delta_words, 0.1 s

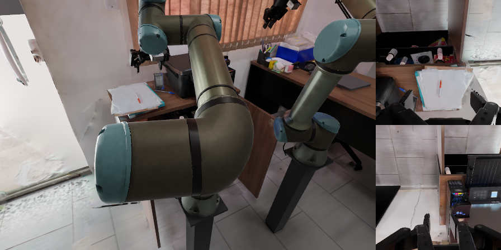R 424 212 1179, -19 91 38, -89 0 -46, 35. L -158 306 799, -20 87 45, -91 0 -42, 88. Camera 944, 0 59 81, 100 0 0

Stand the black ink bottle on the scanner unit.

R right 48 up 31 near 8 tipaway 0 open 1
